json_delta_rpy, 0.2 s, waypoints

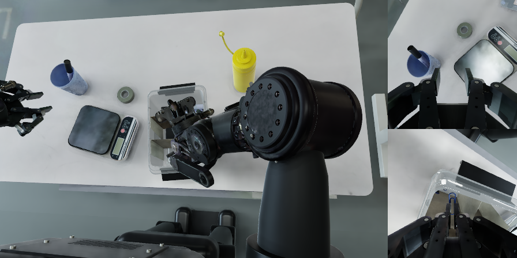R 289 -62 121, 10 18 -98, -52 85 10, 8. L 375 310 237, 47 -22 -86, -78 -55 -29, 38. Camera 161 -193 851, 24 17 -95, 7 -98 -16

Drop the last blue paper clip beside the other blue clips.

{"right": {"position": {"x": 1.2, "y": -0.7, "z": -0.3}, "rotation": {"roll": 0.0, "pitch": -0.1, "yaw": 0.1}, "grip": 0.27}, "left": {"position": {"x": 0.6, "y": -0.6, "z": 0.2}, "rotation": {"roll": -0.6, "pitch": 0.3, "yaw": -0.2}}}
